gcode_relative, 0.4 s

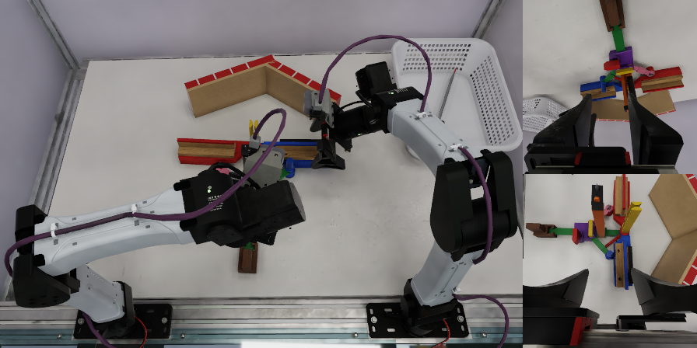R 347 -104 134, 8 82 -56, 100 -4 7, 88. L 138 23 213, 60 -13 -79, 29 96 6, 48. Camera -177 -14 929, 50 3 -87, 0 -100 -3

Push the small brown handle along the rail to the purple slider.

T1 G91 G1 X0.0 Y0.0 Z0.0 A0.0 B0.0 C0.0 S88.0
T2 G91 G1 X-18.5 Y-0.5 Z-51.3 A-2.5 B-14.8 C5.9 S48.5
